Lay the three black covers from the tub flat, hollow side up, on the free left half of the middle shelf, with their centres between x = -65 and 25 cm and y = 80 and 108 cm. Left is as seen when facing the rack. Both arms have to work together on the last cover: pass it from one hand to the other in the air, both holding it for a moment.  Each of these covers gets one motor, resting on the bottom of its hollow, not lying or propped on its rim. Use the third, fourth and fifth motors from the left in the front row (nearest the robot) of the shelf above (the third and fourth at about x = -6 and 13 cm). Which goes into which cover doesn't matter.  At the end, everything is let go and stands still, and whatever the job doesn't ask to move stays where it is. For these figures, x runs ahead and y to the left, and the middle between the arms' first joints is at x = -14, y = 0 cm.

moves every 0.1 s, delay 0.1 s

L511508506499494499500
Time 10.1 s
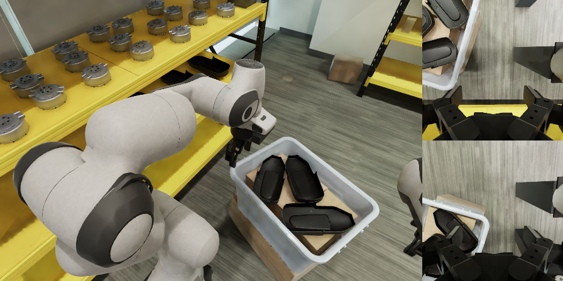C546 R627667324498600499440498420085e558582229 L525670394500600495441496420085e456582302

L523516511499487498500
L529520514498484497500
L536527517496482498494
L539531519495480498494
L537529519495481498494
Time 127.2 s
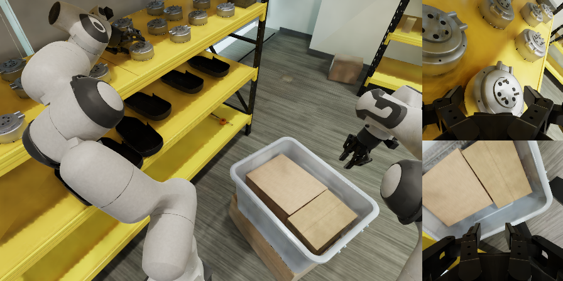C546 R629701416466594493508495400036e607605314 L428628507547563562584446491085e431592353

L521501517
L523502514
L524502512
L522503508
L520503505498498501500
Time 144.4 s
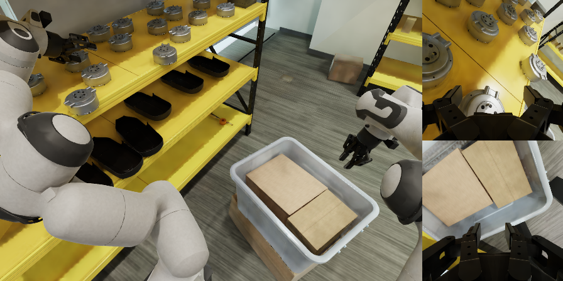C546 R629701416466594493508495400036e607605314 L395616468548559565583445488085e425593324

L499534506494497504500
L500533506495497503500
L499530505497497502500
L498522504498497501500
L497515503499497501500
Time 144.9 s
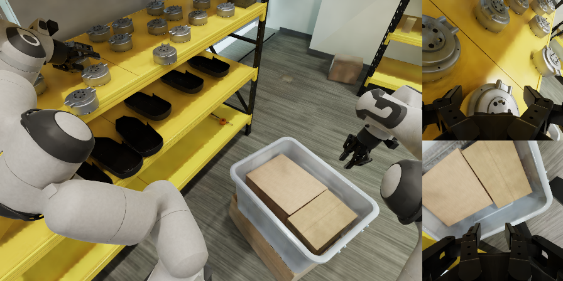C546 R629701416466594493508495400036e607605314 L395625469547564562584447491085e425593326

L497510503500497502500
L497508504500497502500
L504508500500497502500
L511508497
L517507492
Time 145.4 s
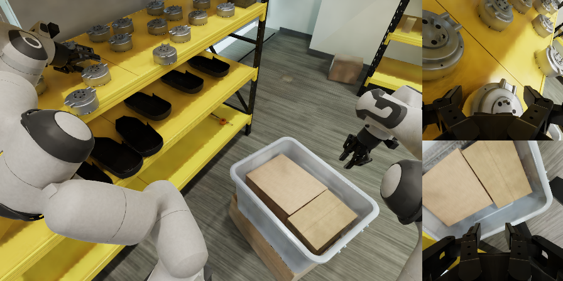C546 R629701416466594493508495400036e607605314 L395626469546564562584447492085e425593325

L520506489
L519506487
L518506488
L517506490
L512506494
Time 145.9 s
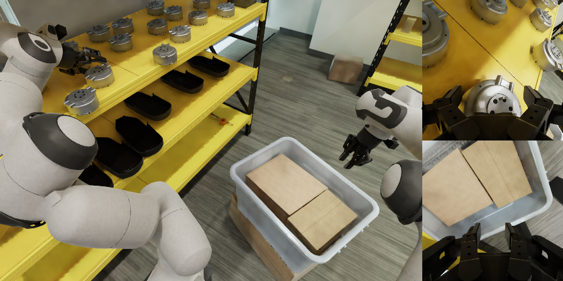C546 R629701416466594493508495400036e607605314 L401627466544565562586449492085e428591321

L511505496
L511504496500498498500
L512504496500498498500
L513503495500498497500
L512503496500498497500
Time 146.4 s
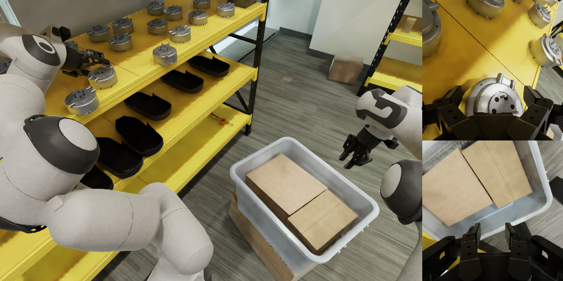C546 R629701416466594493508495400036e607605314 L404628464544566561586450492085e430590318

L510503497500498497500
L511502497500498497500
L511502498500498497500
L511502498500499497500
L511502498499499496500
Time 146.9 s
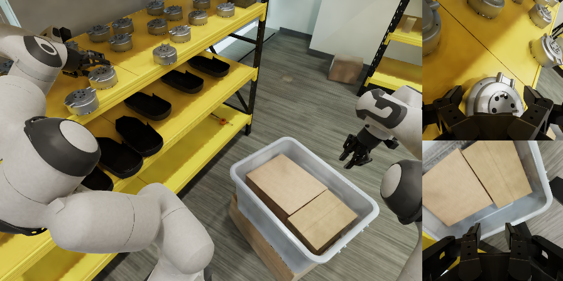C546 R629701416466594493508495400036e607605314 L404628464542566563587451493085e431589317

L511502499499499496500
L511502499499499496500
L511503499499500497500
L511503499499500497500
L511503499499501497500
